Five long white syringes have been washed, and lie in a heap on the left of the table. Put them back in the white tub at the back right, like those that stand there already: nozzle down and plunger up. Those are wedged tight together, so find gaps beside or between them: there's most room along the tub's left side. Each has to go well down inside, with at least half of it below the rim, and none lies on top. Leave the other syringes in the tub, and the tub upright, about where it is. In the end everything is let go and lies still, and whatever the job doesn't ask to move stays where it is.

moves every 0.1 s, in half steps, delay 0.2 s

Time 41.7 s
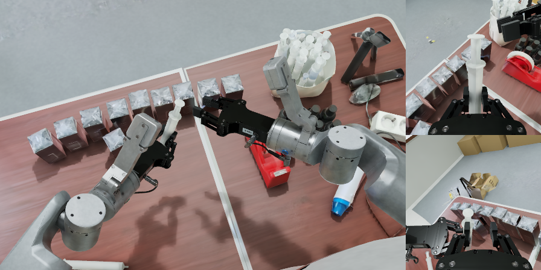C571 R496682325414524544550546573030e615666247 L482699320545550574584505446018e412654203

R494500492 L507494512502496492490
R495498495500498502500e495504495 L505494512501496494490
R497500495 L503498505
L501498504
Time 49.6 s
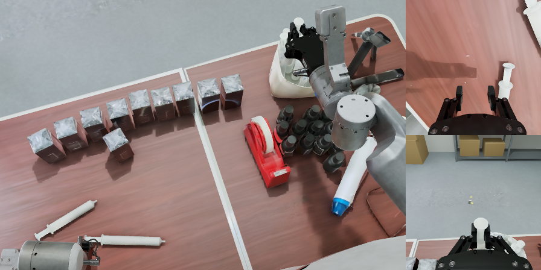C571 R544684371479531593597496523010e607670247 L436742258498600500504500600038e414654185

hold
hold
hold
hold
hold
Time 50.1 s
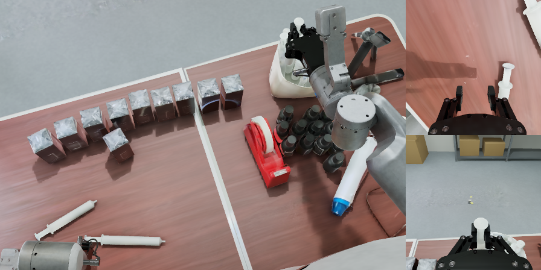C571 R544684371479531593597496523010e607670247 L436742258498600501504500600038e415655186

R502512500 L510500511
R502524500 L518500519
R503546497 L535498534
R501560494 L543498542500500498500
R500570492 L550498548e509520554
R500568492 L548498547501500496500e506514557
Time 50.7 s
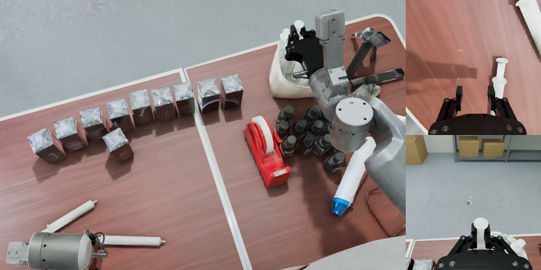C571 R545691371479530593597496523010e607670247 L442742263498600500504500600038e417658191

R501570490 L535502540
R501568490e479510486 L527508530
R500566492e476512488 L517514515
R500558494 L508514508e493496521
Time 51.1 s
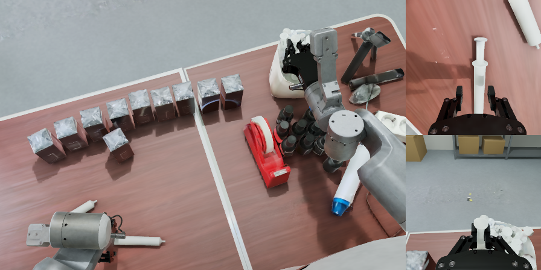C571 R545703371479530593597495523010e605671245 L449743271499600500504500600038e418660199

R501538496 L503510503e487488517
R494526499497500497490 L495508503
R491524504 L500514502
R489526503497502497490 L502518500
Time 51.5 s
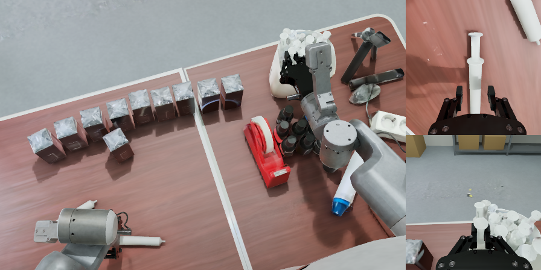C571 R546712370480532593597495523010e602672244 L450745272500600500504500600038e419661201

R491522504 L504516501
R491514502 L502510499
R494506500498500500515 L505510497e496496507
R494502499498498500515 L504512499e496496509
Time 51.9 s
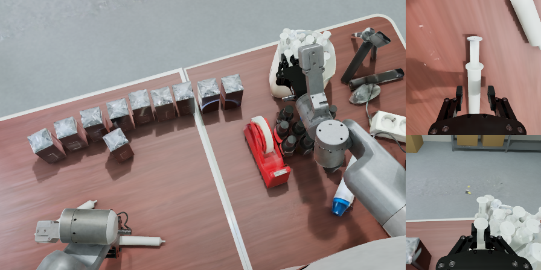C571 R545716371481533592597494522010e600673246 L450748272499600501504500600038e419661202

R496500499500498500512 L498510501
L498510501
R497500497 L502512499
L504512499
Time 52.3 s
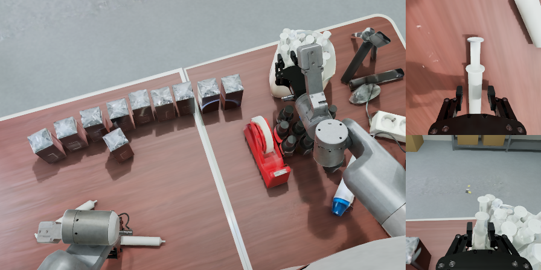C571 R545716371481534592597493523023e600673246 L450750272499600500504500600038e419661203

L505506497498500500472
L504502499498500500472
L504500501500500500481
L502500500500500500493
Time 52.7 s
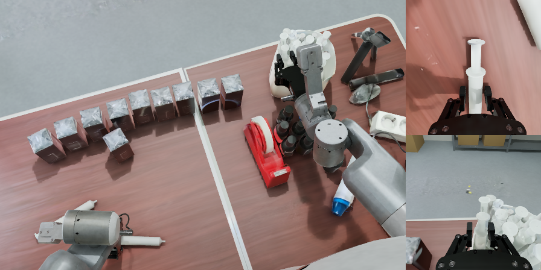C571 R544716371481533592597493523023e600673246 L450752272499600500504500600017e419661203

L502500500500502500493
L504500501500502500493
hold
hold
hold
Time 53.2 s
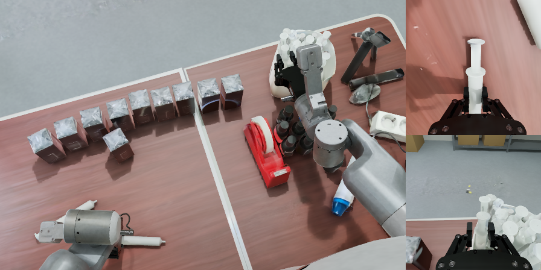C571 R544716371481534592597493523023e600673246 L450752272499600500504500600017e419661203

hold
R501500494 L500486498
R503498488 L500470500
R506498477 L497458503502502499490
R508498469 L497450505504504499490
R505496464500500500508 L501454513509516496490
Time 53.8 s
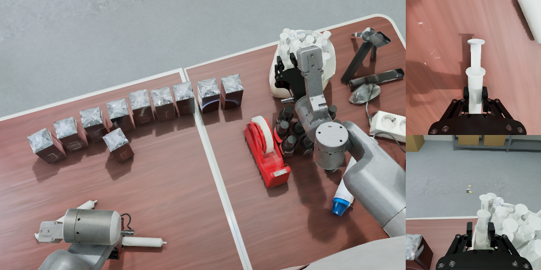C571 R545715368480533592597494523023e602673244 L451747272500600500505500600018e418660203

R501492465500500500508 L509460523514526493490
R488486468500498502505 L508462525516530494490
R478482472497496503500 L510462525518532494490
R472480474496492507500 L510462525517532496490
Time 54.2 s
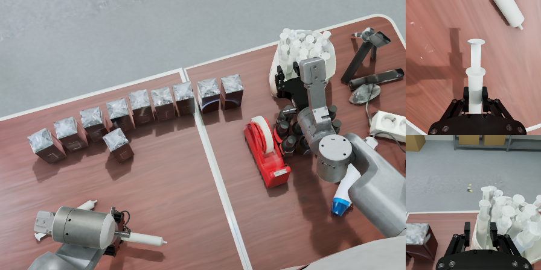C571 R544714361480534592597494523030e604672239 L453739275505600508522491597018e414656201

R469478476496488509500 L511464523517532496490
R469480476496486509500 L512464526519532497490
R469478478496486509500 L511464523519532499490
R471478478496486509500e503498486 L511464523518532501490
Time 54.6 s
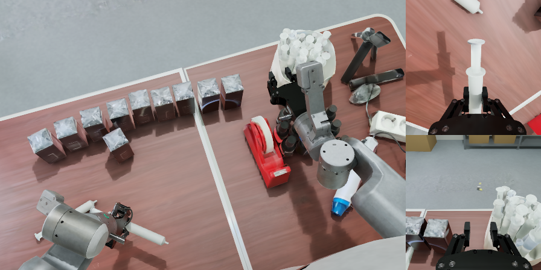C571 R537710356471535589595501531030e606671237 L456731280512597519544478587018e410652200

R471476478496486509500e503498486 L511464523520532501490
R471478478496488509500 L512464524520530501490
R469478478496488509500 L511464523520530501490
R471478478496488509500 L512464526522530502490
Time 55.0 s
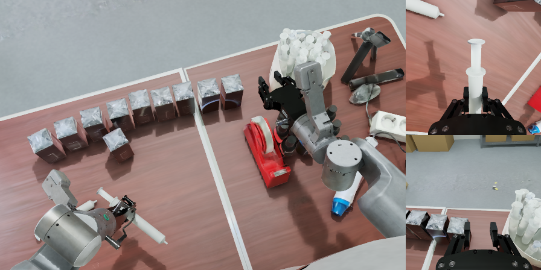C571 R531705351459536584591508541030e608671235 L459724285517594529563466570018e407648199

R471478478496486509500 L512466526522530504490
R471478478496486509500 L516468525522530504490e498494493
R471478478496488509500 L516470527524530504490e498496493
R471478478496488509500 L518472525523528506490
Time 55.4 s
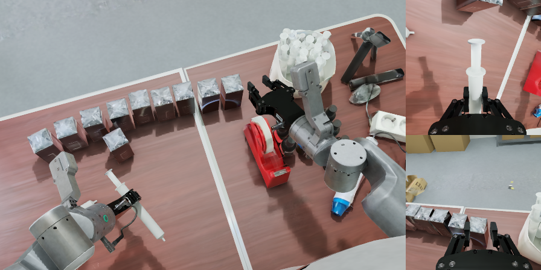C571 R525702347450536579587515548030e609670235 L462718290523589539576459551018e406645198

R471476478496486509500 L516472525523528506490
R471476478496486509500 L520472528523528506490
R470476480498486510500 L515474529523526508490
R468476479498486510500 L521474532525526508490
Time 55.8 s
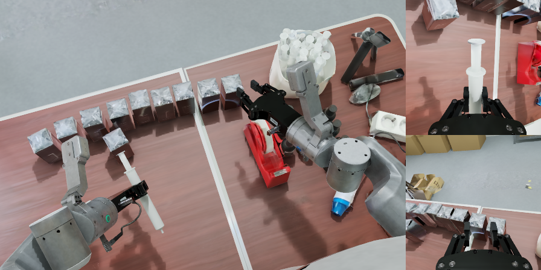C571 R517697341439535571579523556030e611669235 L466711296529582549587455522018e405644198

R468476479496488509500e492504498 L521476532527526509490
R468474479495486511500e490506499 L523478531527526509490
R468472479495488511500 L521480532524524510490
R470476480496488509500 L523482533524522510490
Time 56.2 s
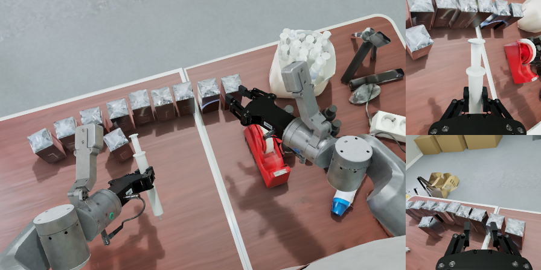C571 R511693336430533563571531563030e611669235 L471706303535573558592460496018e405644200

R466472479497486512500 L524482535526522511490
R466474479498486510500 L524482535528522511490
R468474479496486509500 L522482535528522511490
R466474479496486509500 L522486535528520513490
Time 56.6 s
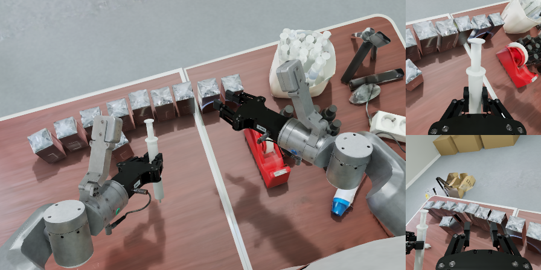C571 R505688331422530555563537568030e610670236 L476702310539564566592471474018e406646203

R470474482498488510500 L522486535528518513490e511516513
R480482489498492508500 L515490520515510506490
R484486492499494506500 L513494516511508505490
R482486489499494506500 L512492519516510508490
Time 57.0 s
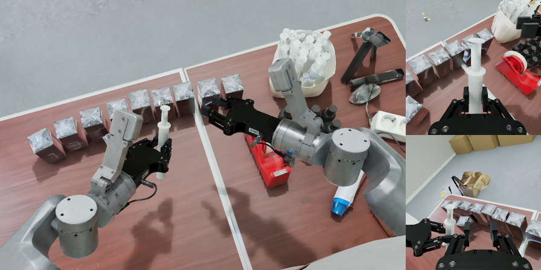C571 R499684327416527548555543572030e609670238 L480700316543556571590484459018e407647205

R482486489499494506500 L513492520517508506490
R485488492499494504500 L509494515511506505490
R490490498 L508496510507506504490
R494492499500498502500 L507494512507504504490
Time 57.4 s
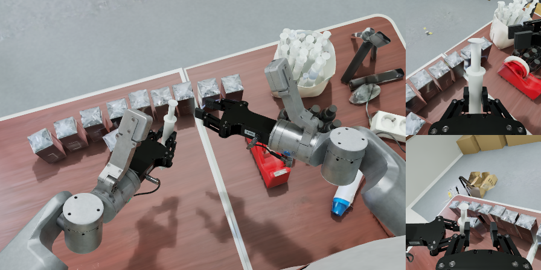C571 R496683325414525544550545573030e609670239 L482699319544551574588494452018e408649207

R494494499499498504500 L507494512508504502490
R492492498 L507494512508504502490
R494494499500498502500 L504496509505502503490
R496494501 L504496507
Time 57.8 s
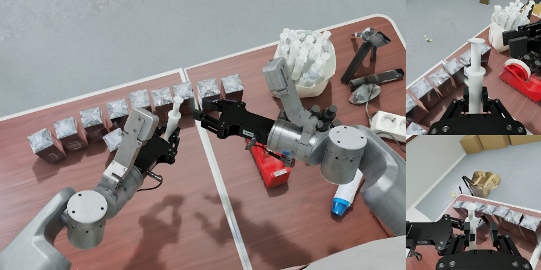C571 R495682324413524542549546574030e608670239 L483698322545548575586499449018e409649209

R498496501 L501498504
R498496501
hold
hold
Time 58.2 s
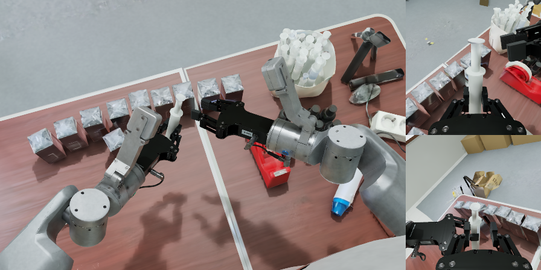C571 R495681324412524542548547574030e608671240 L484697322545547576586500449018e409650209

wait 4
R489504503
R478506507
R462506513
R450508516
R457506514
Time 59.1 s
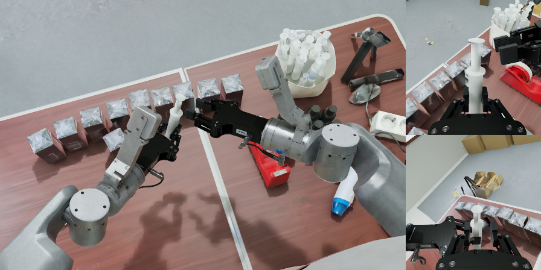C571 R490682325412524542548547574030e605672242 L484697322545547576586500449018e409650209

R468504510
R486502507502500499474
R495500503502500499474
R501500502502500499485
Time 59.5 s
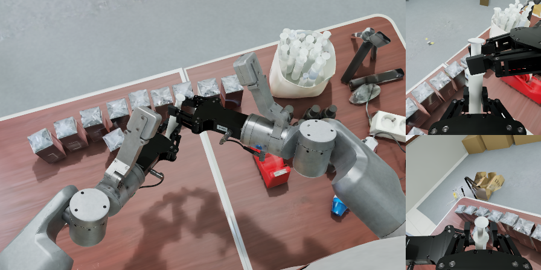C571 R483683327412524541548547574020e599674245 L484697322545547576586500449018e409650209

R500498500502500500495
R500498500500500500495
R500498500500500500495
L500500500500500500514
L500500500500500500511
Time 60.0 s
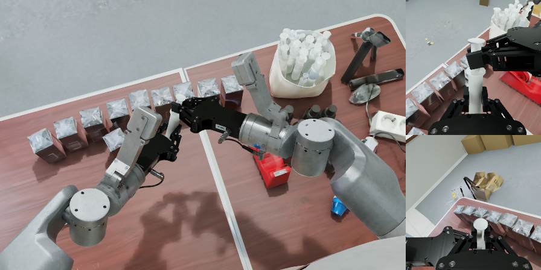C571 R484684327412524542548546574010e599674245 L484697322545547576586500449017e409650209

L500500500500500500508
hold
hold
hold
